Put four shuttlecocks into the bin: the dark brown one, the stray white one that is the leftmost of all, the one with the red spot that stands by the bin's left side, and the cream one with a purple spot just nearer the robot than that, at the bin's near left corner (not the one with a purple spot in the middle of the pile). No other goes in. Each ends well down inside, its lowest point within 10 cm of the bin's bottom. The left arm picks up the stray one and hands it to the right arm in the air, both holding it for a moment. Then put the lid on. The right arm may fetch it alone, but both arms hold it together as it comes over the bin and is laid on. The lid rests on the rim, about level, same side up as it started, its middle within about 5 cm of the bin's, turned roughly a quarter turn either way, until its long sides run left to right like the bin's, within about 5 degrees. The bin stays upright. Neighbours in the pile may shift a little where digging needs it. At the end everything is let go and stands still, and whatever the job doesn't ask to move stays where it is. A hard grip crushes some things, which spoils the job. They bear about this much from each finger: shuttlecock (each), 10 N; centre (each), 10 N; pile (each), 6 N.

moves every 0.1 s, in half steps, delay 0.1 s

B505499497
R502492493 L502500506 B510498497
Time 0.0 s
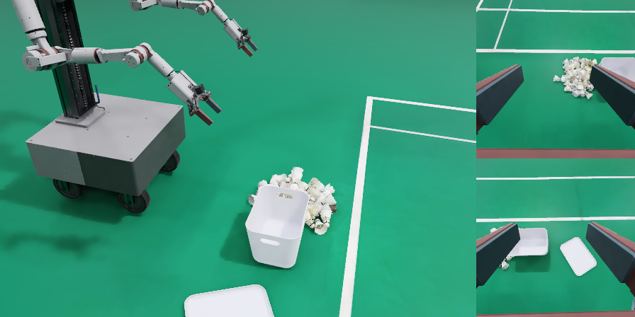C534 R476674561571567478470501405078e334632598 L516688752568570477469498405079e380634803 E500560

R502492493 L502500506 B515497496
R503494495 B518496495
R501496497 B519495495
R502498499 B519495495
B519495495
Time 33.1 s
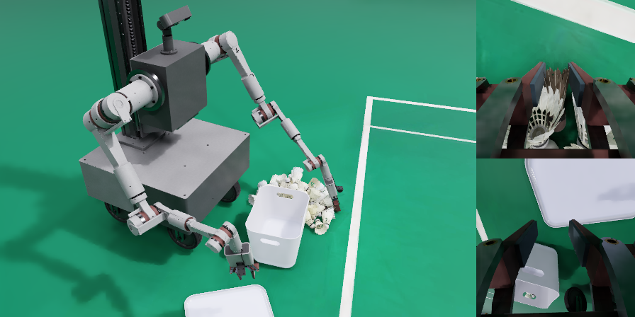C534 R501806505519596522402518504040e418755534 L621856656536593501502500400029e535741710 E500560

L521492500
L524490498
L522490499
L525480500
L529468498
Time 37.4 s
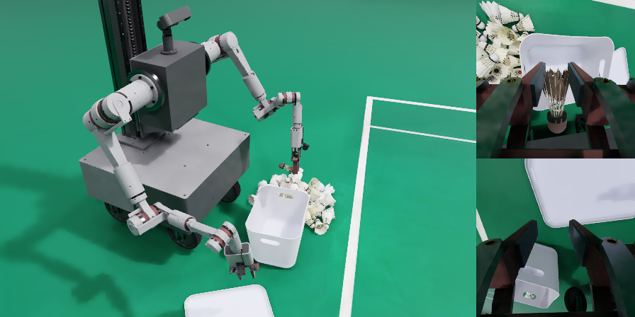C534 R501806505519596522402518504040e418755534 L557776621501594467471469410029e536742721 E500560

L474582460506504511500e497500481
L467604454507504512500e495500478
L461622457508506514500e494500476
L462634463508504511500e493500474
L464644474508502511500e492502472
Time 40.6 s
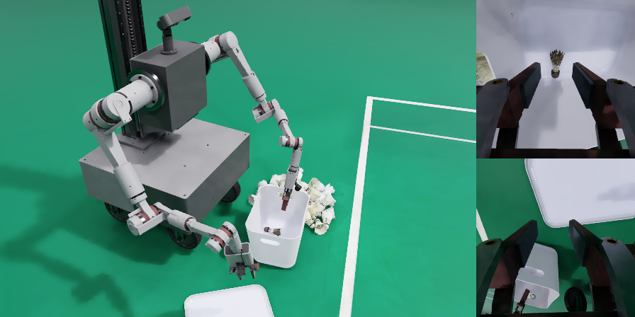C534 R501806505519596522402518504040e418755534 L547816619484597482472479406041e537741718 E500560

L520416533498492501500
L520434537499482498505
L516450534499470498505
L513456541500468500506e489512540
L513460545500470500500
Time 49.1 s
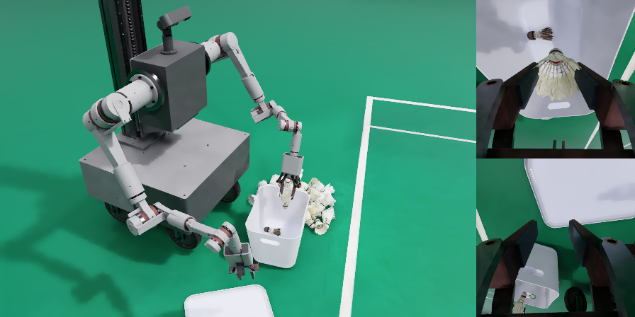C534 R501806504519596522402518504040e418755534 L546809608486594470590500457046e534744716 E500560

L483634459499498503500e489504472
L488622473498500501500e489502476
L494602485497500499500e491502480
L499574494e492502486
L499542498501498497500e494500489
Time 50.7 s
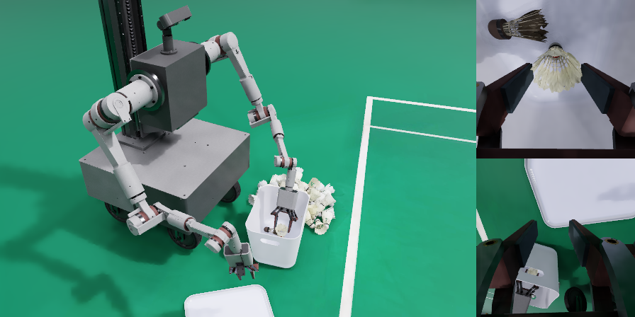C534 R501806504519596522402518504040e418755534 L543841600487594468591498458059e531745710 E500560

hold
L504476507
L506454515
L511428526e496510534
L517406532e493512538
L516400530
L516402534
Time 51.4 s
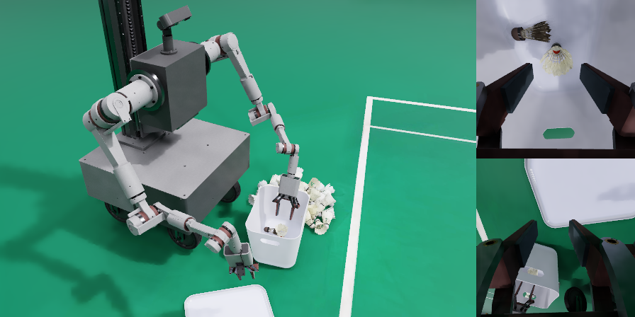C534 R501806504519596522402518504040e418755534 L545821608486594469591499458059e533745718 E500560

L517406545e510494540
L516410555e503498544
L510420565497500499500
L509428577496502497500
L508436587
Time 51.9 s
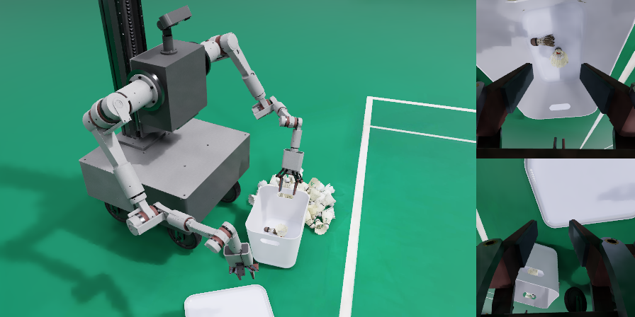C534 R501806504519596522402518504040e418755534 L549798623487594467590497457059e536743732 E500560

L507442589499500498500e498492576
L507444589498502496500e491492575
L505442590
L506442592498500496500
L507442589
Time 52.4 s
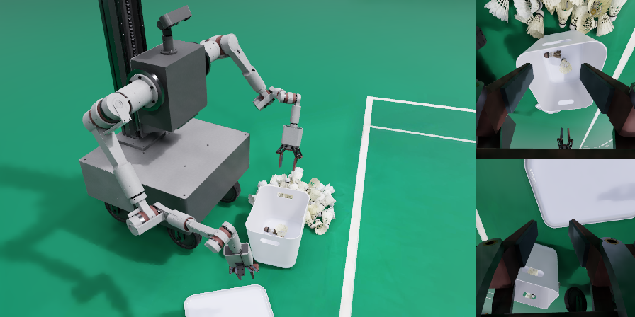C534 R501806504519596522402518505040e418755534 L550782648489593465590495456059e537739751 E500560

L503468553
L503494514
Le494506497
Le494508492
Le494510492
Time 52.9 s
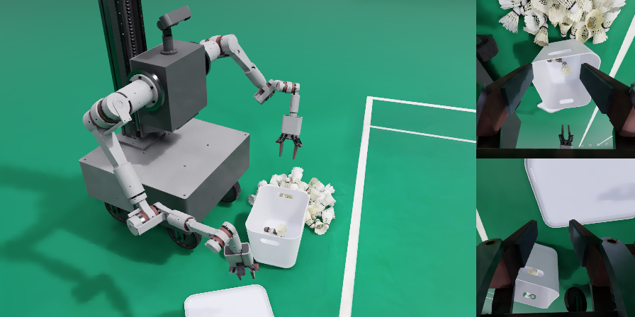C534 R501806504519596522402518504040e418755534 L550777655490593465590494457059e535737761 E500560

Le494510492
L499528494498498501500e489510501
L489604483500492504500e460536506
L467688486501486506500e426560510
L441728500503488505500e403568518
L420712520505494504500e407558516
L432640521e434534513
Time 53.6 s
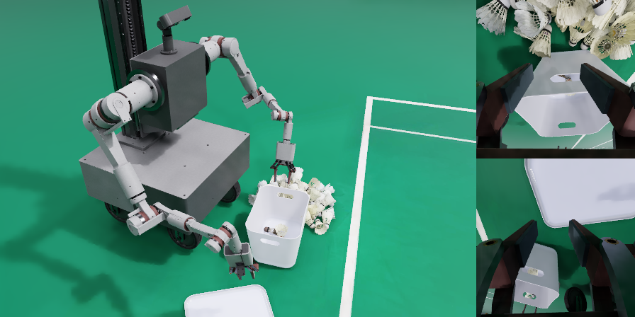C534 R501806504519596522402518504040e418755534 L541823652491593464594496465059e522747763 E500560

L465556512e474512503
L495508503
hold
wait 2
L499510494
L498520488
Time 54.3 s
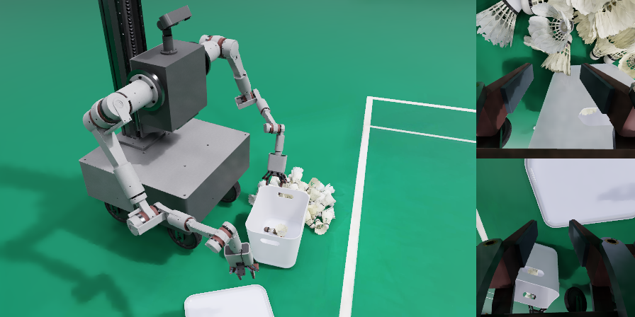C534 R501806505519596522402518504040e418755534 L537831654490593465594497465059e515751764 E500560

L498522488
L498522488
L498524488503500501500
L498524488
L498522488e486512482
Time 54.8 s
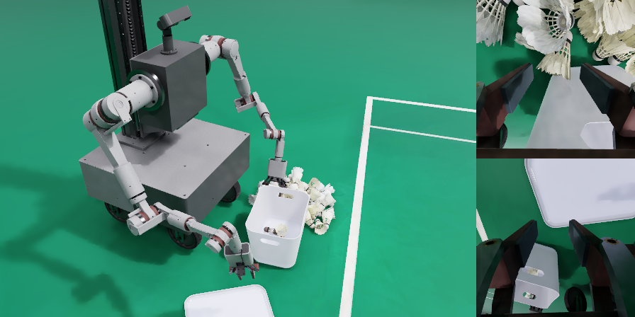C534 R501806505519596522402518504040e418755534 L536837650489593466594498465059e513753760 E500560

L497518490e485512485
L497516490
L498516492
L498514492
L498514492
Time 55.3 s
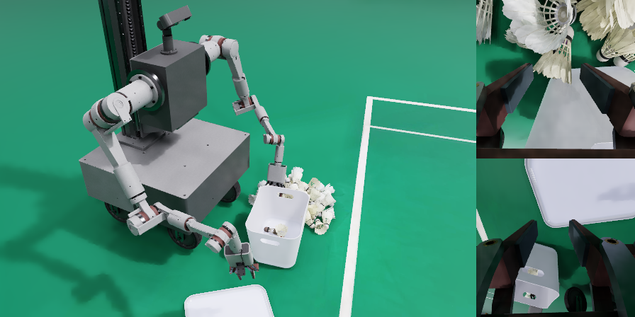C534 R501806505519596522402518504040e418755534 L536842648490593466594498465059e512755756 E500560

L501512493
L500510496
L500510496
L499510494
L498508496
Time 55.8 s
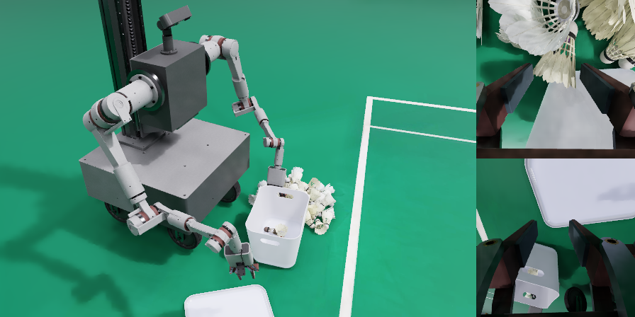C534 R501806505519596522402518504040e418755534 L536846646489593466594498465059e511756754 E500560

L498506496
L500506496
L500506496500502500500
L501506497
L501504497
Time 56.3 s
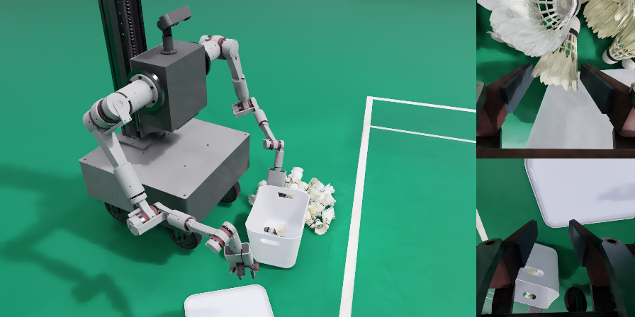C534 R501806505519596522402518504040e418755534 L536847645489593466593498465059e511757753 E500560

L498504496
L498506496
L499506498
L501506497
L500506496
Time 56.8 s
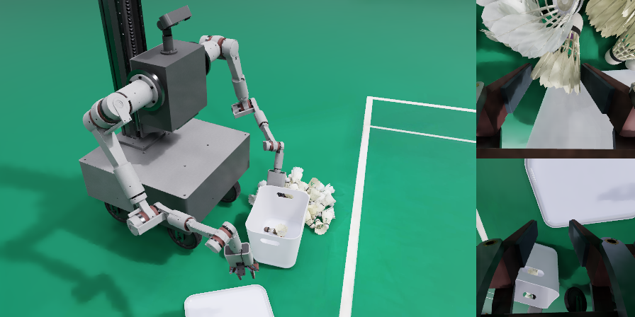C534 R501806505519596522402518504040e418755534 L535849645489593466594498465059e510757752 E500560

L500504496
L499502498
hold
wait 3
L500500500500500500495
L500500500500500500495
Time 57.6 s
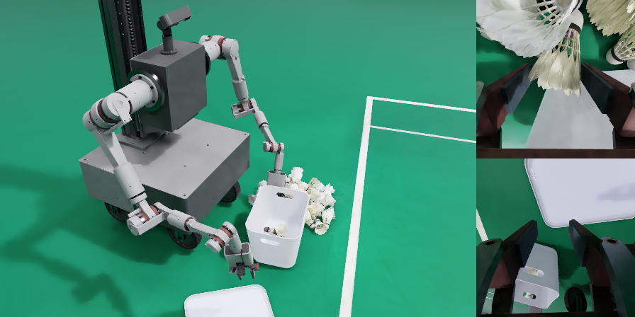C534 R501806505519596522402518504040e418755534 L535850644489593466594498465059e510757751 E500560

L500500500500500500495
L500500500500500500495
L500498500500500500495
L500498500500500500495
L501500502500500500495
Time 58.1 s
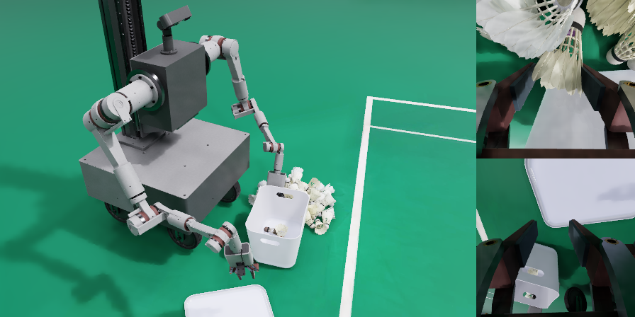C534 R501806505519596522402518504040e418755534 L535850644489593466594498465051e510757751 E500560

L500500500500500500495
L500498500500500500495
L501498502500500500495
L500500500500500500495
L500500500500500500495
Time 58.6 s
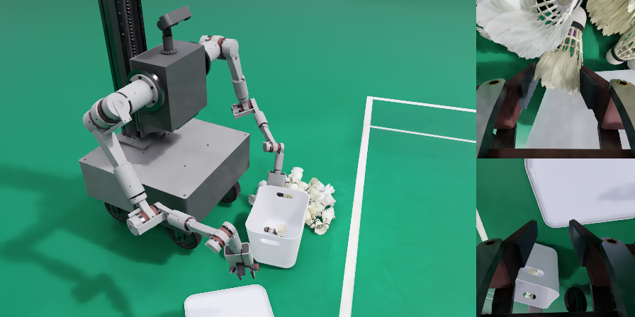C534 R501806505519596522402518504040e418755534 L535850644489593466593498465044e510757751 E500560

L500498500500500500495
L500498500500500500495
L500500500500500500509
hold
hold
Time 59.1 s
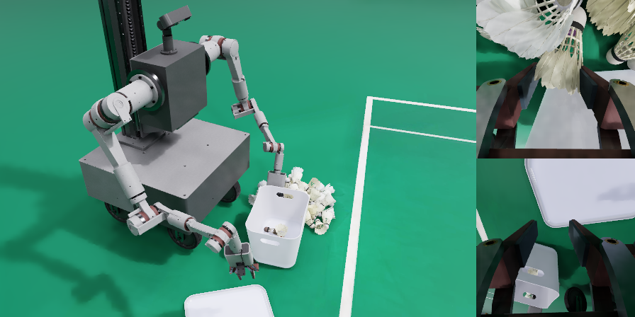C534 R501806505519596522402518504040e418755534 L535850644489593466593498465044e510757751 E500560

hold
L502488504
L506478506
L508464511
L510452515
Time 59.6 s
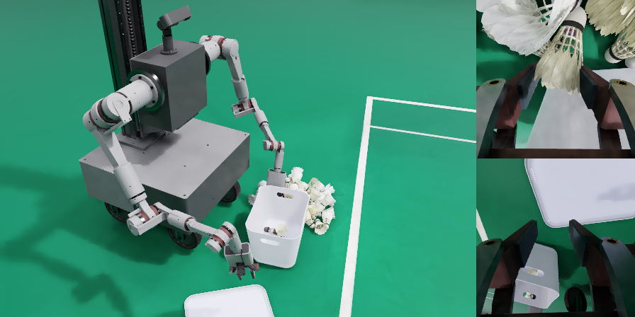C534 R501806505519596522402518504040e418755534 L536846646489593466593498464044e512756753 E500560

L516428521
L517408527
L522404524
L525404521
L527402517
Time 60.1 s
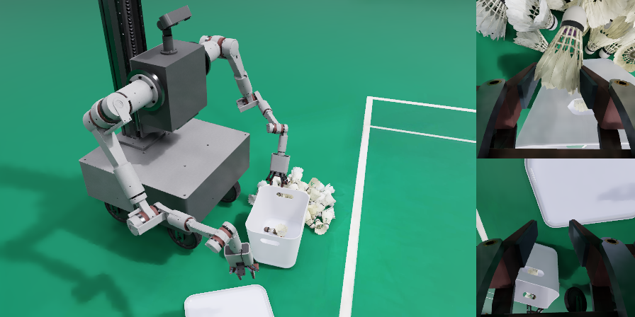C534 R501806505519596522402518504040e418755534 L540823652488593466593499464044e518750760 E500560

L530402513
L530400505e528480494
L529400496e529486482
L521408468502508495500
L519414447506516490500
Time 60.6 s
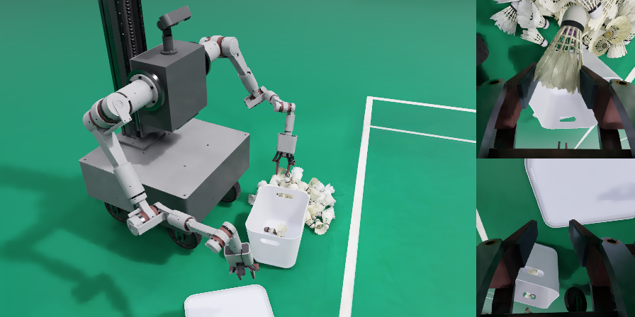C534 R501806505519596522402518504040e418755534 L547799653489594468593498463044e527744758 E500560

L512424425506520490500
L509432416506520490500
L506434413506520490500e537480378
L505434411506520490500e530476378
L500462445502512495500
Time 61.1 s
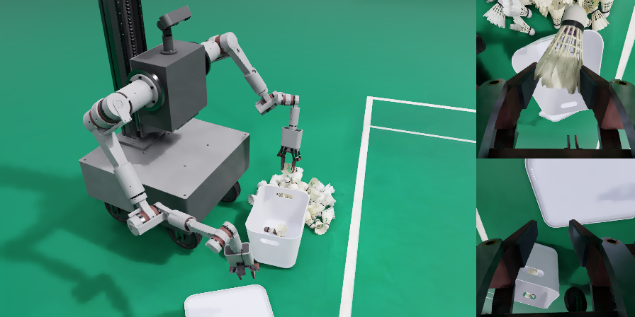C534 R501806505519596522402518504040e418755534 L549779632493597477583493445044e541739732 E500560

L500486484
hold
hold
hold
L500510496501498502500e498500496
L492538481503498505500e494504489
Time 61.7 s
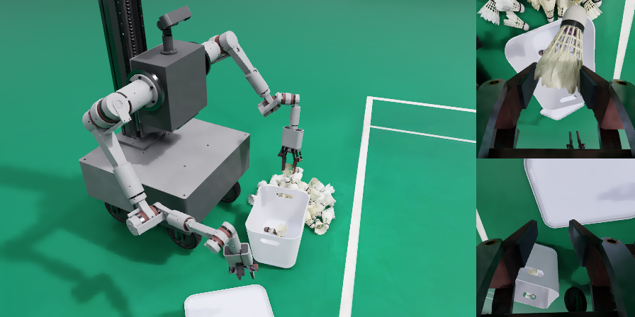C534 R501806504519596522402518505040e418755534 L550778628493597477582492444044e542737724 E500560

L482574467504498512500e489510479
L474606457506498515500e483514473
L468630458506498515500e480516468
L464644463508496514500e477518465
L461654473509494513500e475516459
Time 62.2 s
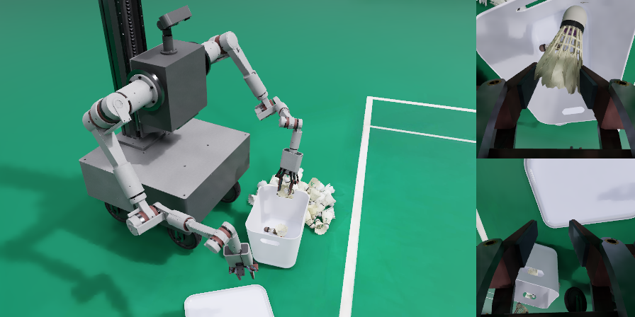C534 R501806504519596522402518505040e418755534 L543808617482596481584505446044e538741718 E500560

L462650484510496510500e475514461
L467638497509496509500e476512463
L472616504507496505500e479510470
L480588509508498502500e483508477
L489550506e490504485
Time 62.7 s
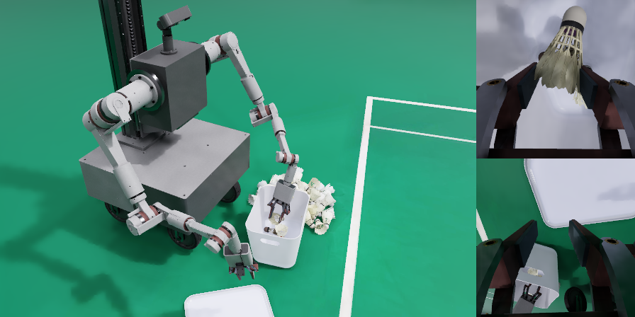C534 R501806504519596522402518505040e418755534 L535843616476596487586515450044e533744710 E500560

L496516502e496502497
hold
hold
hold
hold
L498500501500498500517
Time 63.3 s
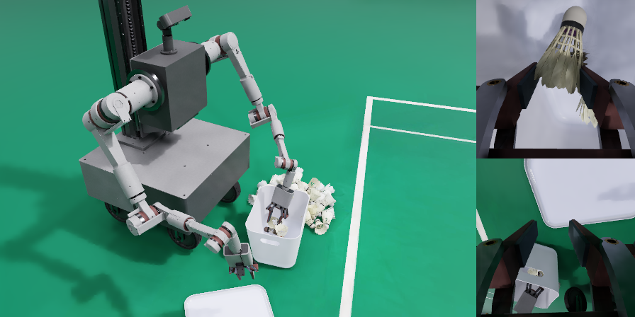C534 R501806504519596522402518505040e418755534 L534845617476596488586515451044e532745708 E500560

L500500500500498500517
L500500500500500500511
hold
hold
hold
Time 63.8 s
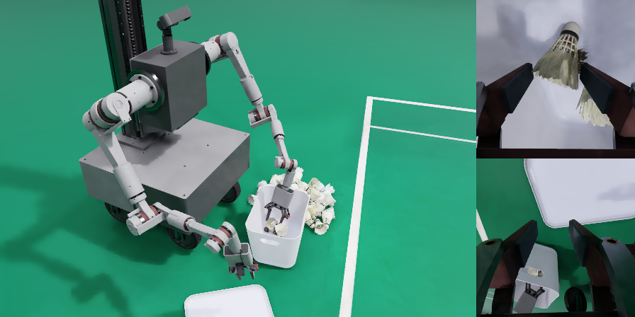C534 R501806504519596522402518505040e418755534 L534845616476596488586515451059e532745709 E500560

hold
L505478502
L510458506
L518432508e497506520
L525410512e497506520
L524406507
L525406509
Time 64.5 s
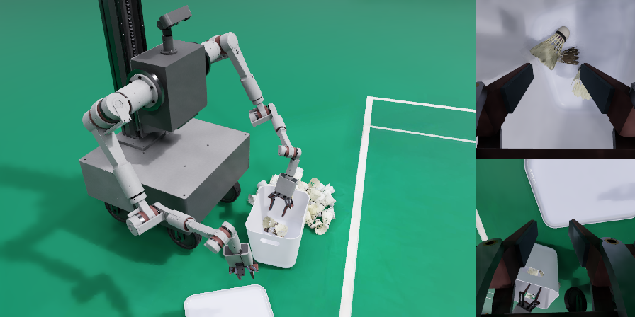C534 R501806504519596522402518505040e418755534 L538827619475596488585516451059e534744713 E500560

L529406516
L528408523e517488518
L529414537497498495500e510494531
L529420546496498493500
L530434563500498491509
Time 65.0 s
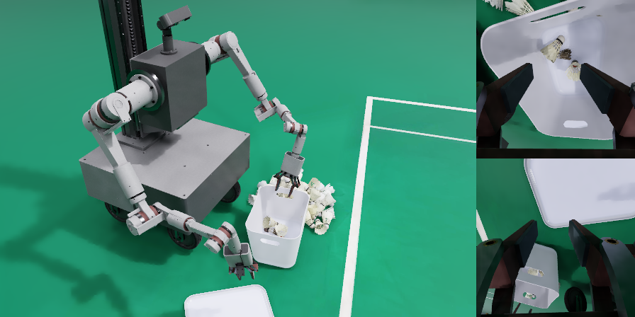C534 R501806504519596522402518505040e418755534 L545803628478597487586513451059e539740721 E500560

L527440572499496489509
L527442576498496488510
L528446578498496488506e498498567
L527446579499496489508e494498565
L525446575499496489506
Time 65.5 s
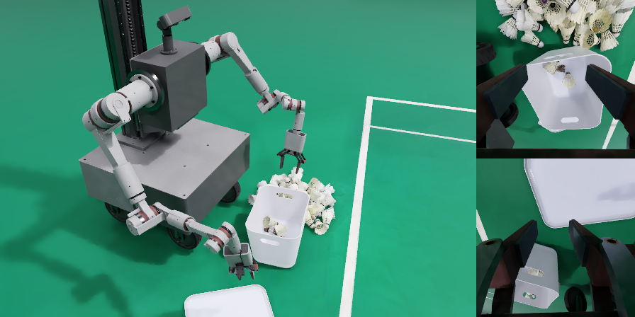C534 R501806504519596522402518505040e418755534 L553786648489598485589503454073e542737737 E500560

L517470543499498494500
L504494512
hold
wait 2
L501510506e497500511
L504538529500500504500e490500537
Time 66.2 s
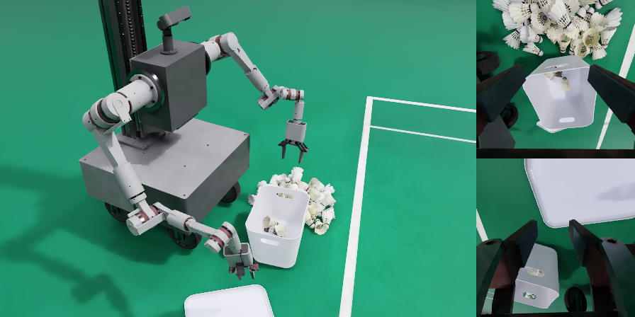C534 R501806504519596522402518505040e418755534 L555783653492598484589500455075e541736748 E500560

L509572559499502512500e482496569
L517602591500502513500e474488596
L523618622500500513500e470478614
L530622652501498511500e464464624
L541616673500496504500e465448624
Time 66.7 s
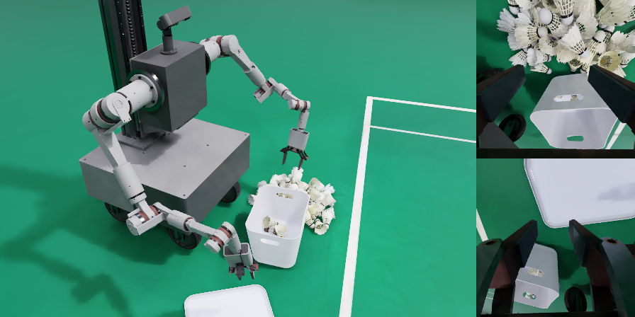C534 R501806504519596522402518505040e418755534 L560810679481597482588508453075e535731769 E500560

L549602687502494499500e467436616
L554584693505494493500e475428600
L560562686505498488500e479426584
L556538663507500487500e486432562
L545520626506500490500e492446543
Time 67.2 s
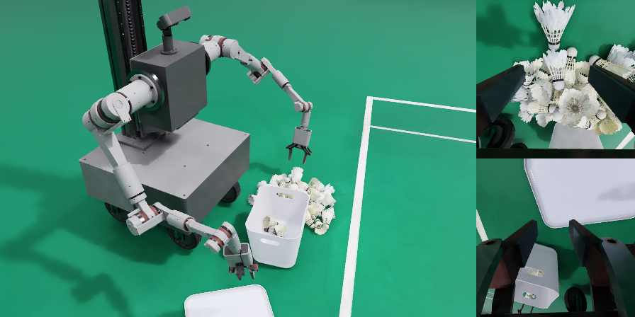C534 R501806504519596522402518505040e418755534 L576831726489598483589502455075e529716794 E500560

L527508574503500494500e496466522
L509502529e499486510
L501500506
hold
hold
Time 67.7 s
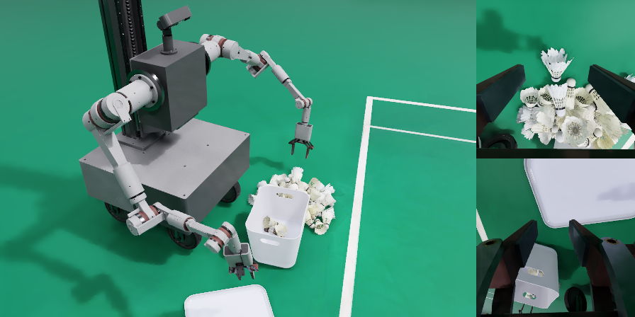C534 R501806504519596522402518505040e418755534 L579832735492598484589500455075e528712796 E500560

hold
L498530496e502516487
L492600486e509552459
L484644470500502500500e516574432
L485612467500504500500e515558440
L493544483e507524471
L501506493
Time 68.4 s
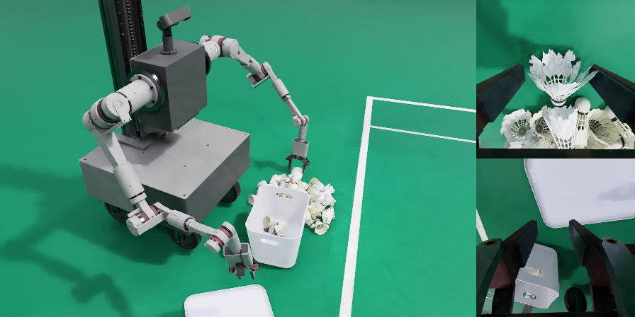C534 R501806504519596522402518505040e418755534 L576856730492598484588500453075e530722788 E500560

hold
hold
hold
L500498500500500500495
L498498501500500500495
L500500500500500500495
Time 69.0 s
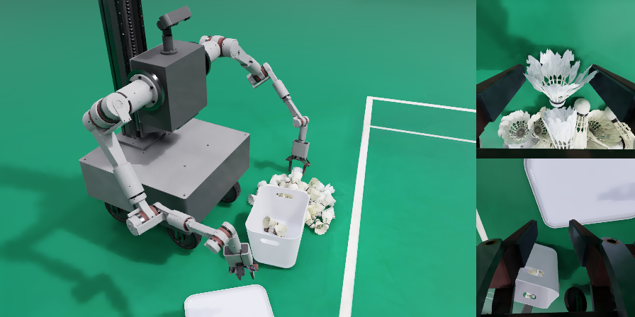C534 R501806504519596522402518505040e418755534 L576856730492598485588500453072e530722787 E500560

L500500500500500500495
L500498500500500500495
L500498500500500500495
L500500500500500500495
L500500500500500500495
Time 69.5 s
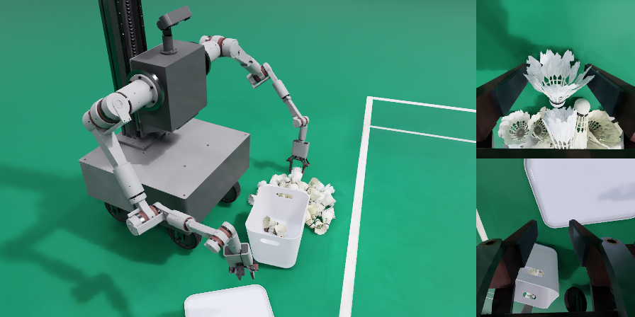C534 R501806504519596522402518505040e418755534 L576856730492598485588500453065e530722787 E500560

L500498500500500500495
L500498500500500500495
L500500500500500500495
L500500500500500500495
L500498500500500500495
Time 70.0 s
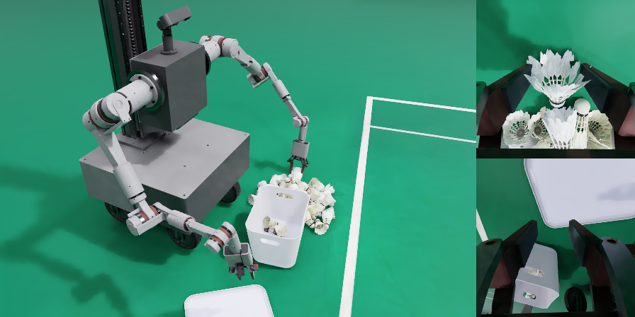C534 R501806504519596522402518505040e418755534 L576856730492598485588500453057e530722787 E500560

L500498500500500500495
L499500498500500500495
L500500500500500500495
L500498500500500500495
L500498500500500500495
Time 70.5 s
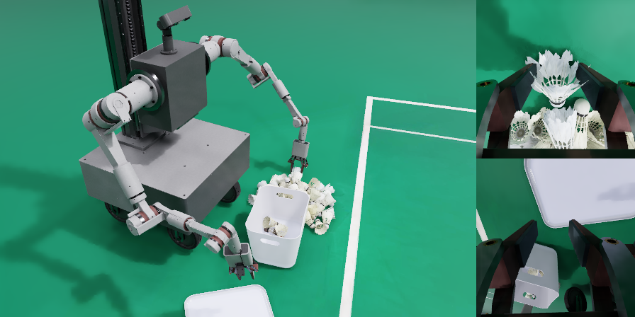C534 R501806504519596522402518505040e418755534 L576856730492598485588500453049e530722787 E500560

L500500500500500500495
L500500500500500500495
L500500500500500500495
L500498500500500500495
L500498500500500500495
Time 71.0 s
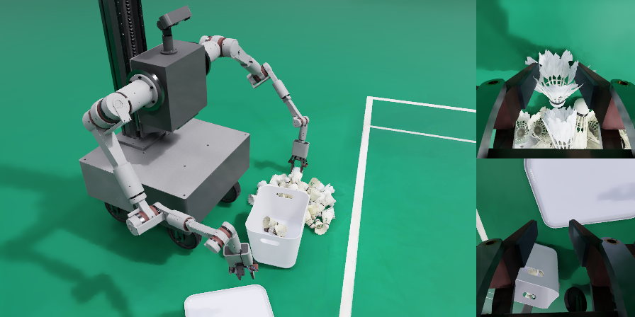C534 R501806504519596522402518505040e418755534 L576856730492598485588500453044e530722787 E500560

L500500500500500500508
hold
hold
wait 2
L506492511
L510484519
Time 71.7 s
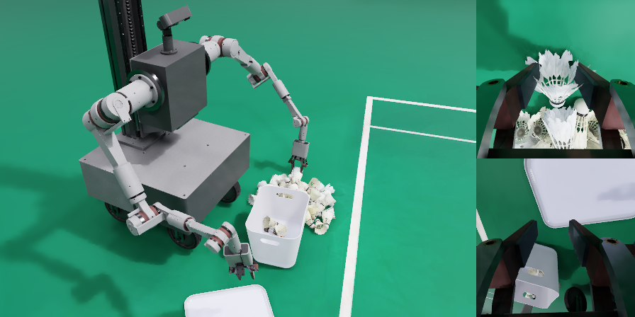C534 R501806504519596522402518505040e418755534 L577856731492598484588500453044e531720788 E500560

L514464526
L515446528
L510420519
L504398507
L500394491
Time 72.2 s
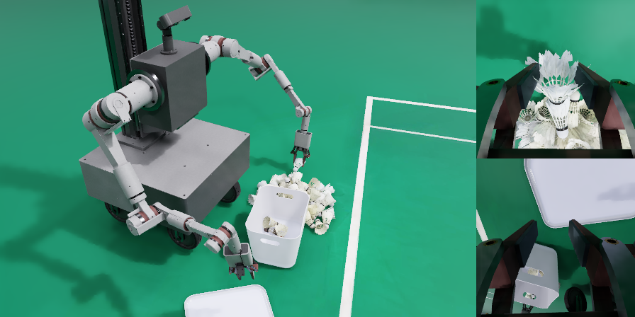C534 R501806504519596522402518505040e418755534 L579838735492598484588500453044e533709795 E500560

L495398478
L490408456496498502500
L487418439491494505500
L486428423487492505500
L482436416484492504500
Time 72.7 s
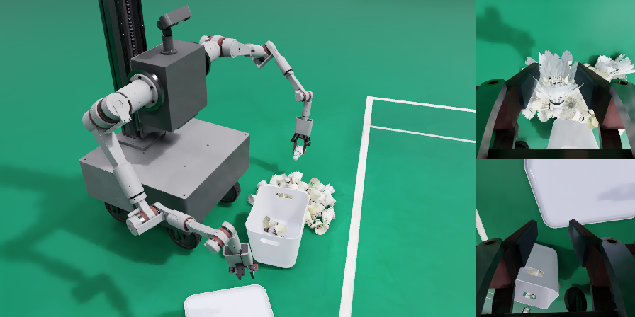C534 R501806504519596522402518505040e418755534 L576815722489597478590501457044e535696799 E500560

L481438415487492505500
L479440416488492504500
L481440410486494503500
L479440411487494505500
L479438411487492505500
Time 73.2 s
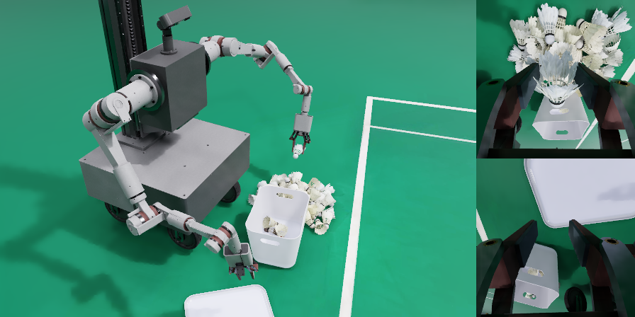C534 R501806504519596522402518505040e418755534 L570799698487593466594500465044e537697797 E500560

L479438411487492505500
L480440413487494505500
L481440410487494505500
L489466449492496502500
L498490488e507492496
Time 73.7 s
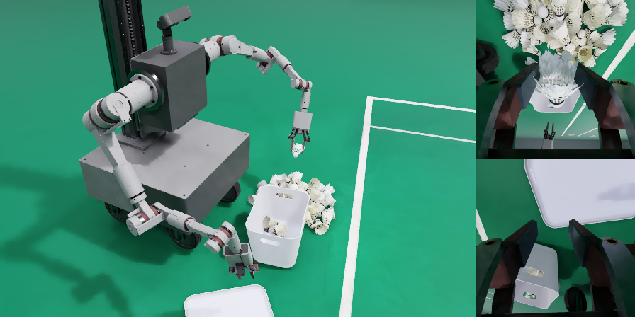C534 R501806504519596522402518505040e418755534 L565784677486588454596500471044e539701793 E500560

Le506490499
hold
hold
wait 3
L500502491e502510492
L497512470e506536474
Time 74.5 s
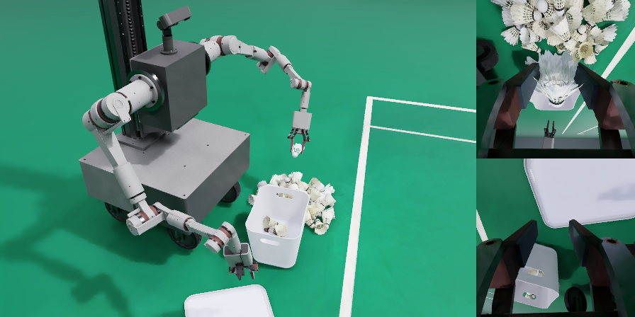C534 R501806504519596522402518505040e418755534 L565784677486588455596500471044e540705789 E500560

L493522440499500503500e506568449
L485528408e508592423
L479526382e506606397
L470520360496502502500e501610372
L464508345e497602352
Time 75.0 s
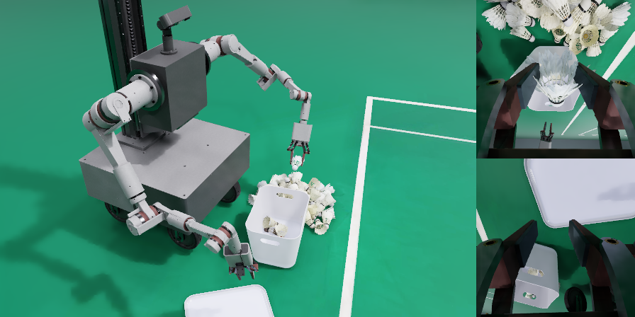C534 R501806504519596522402518505040e418755534 L561792652485588455596501471044e540724768 E500560

L458496338e491588339
L452482340499502498500e484570336
L450470352e480550345
L455464374e479532368
L462466405497500499500e480518400
